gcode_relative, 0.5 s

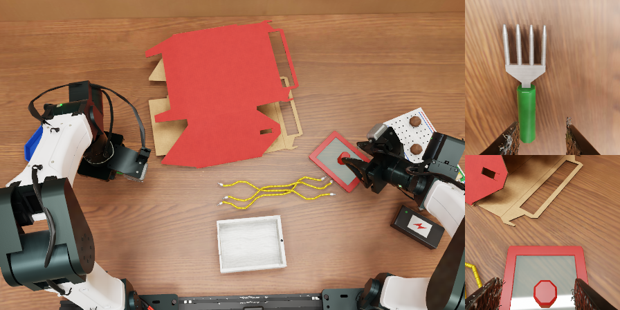R 316 -243 84, 58 60 -55, 69 -72 -5, 46. L 304 300 64, -5 3 -100, -97 25 5, 33. Camera 29 36 910, 33 -1 -94, -3 -100 0

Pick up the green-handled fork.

T1 G91 G1 X-4.2 Y0.4 Z-8.0 A0.4 B2.2 C-0.6 S46.3
T2 G91 G1 X1.2 Y-0.8 Z1.7 A0.0 B-0.5 C0.0 S33.5
